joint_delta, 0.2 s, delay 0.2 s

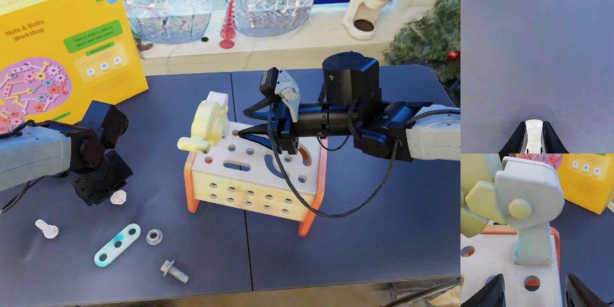R joints 38 107 70 12 -30 -16, 371 -11 188, 33 87 -36, 94 -33 5, 46. L joints -22 111 69 -38 -10 -58, 363 284 16, 23 9 -97, 59 -81 6, 12. Camera 15 71 631, 55 -8 -83, -12 -99 1

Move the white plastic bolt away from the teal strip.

R500500500500500500499 L502498500505488504488
